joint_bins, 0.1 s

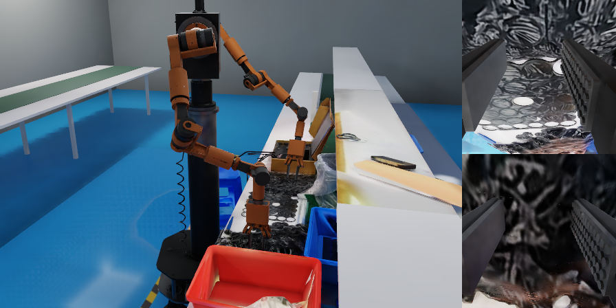R joints 100 -46 -116 -70 49 68 -73, 233 -538 28, -1 0 -100, 97 -24 -1, 44. L joints -127 -108 128 -14 -50 54 -78, 451 41 77, -19 -46 -87, 92 -39 1, 37. Torso joints 192. Base. Camera 132 -1903 909, 0 94 -34, 100 0 0

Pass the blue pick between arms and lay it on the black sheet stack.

128 128 128 125 127 130 129 157 128 128 128 128 128 128 128 134 128 128 128 128
